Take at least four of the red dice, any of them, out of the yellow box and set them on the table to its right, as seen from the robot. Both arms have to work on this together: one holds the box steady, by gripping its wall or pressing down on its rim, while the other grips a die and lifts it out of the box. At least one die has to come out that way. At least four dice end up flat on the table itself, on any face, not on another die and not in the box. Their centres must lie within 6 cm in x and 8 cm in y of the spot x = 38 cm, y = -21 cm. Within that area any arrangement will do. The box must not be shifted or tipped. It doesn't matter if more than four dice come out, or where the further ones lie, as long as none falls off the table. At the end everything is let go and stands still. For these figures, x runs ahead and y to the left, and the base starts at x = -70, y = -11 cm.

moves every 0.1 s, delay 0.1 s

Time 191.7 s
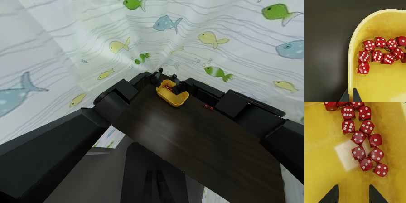C560 R546639354479591537586499552030e604571281 L519638370549581532572482433003e452575295

R496499506
R492498513
R489500516
R489499517
R495497514
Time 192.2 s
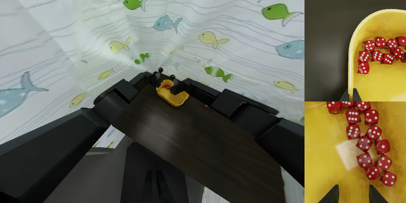C560 R543642356478591535585500552030e601572282 L519638370549581532572482433003e452575295

R499501509
R500504507
R499502506
R498501505
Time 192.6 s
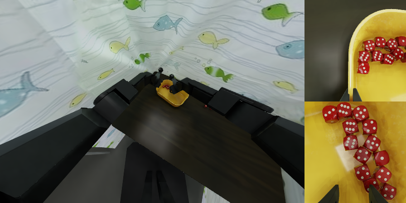C560 R542644358479591535586500552030e598572284 L519638370549581532572482433003e452575295

R498502504
R499503503
R500505502
R500507501
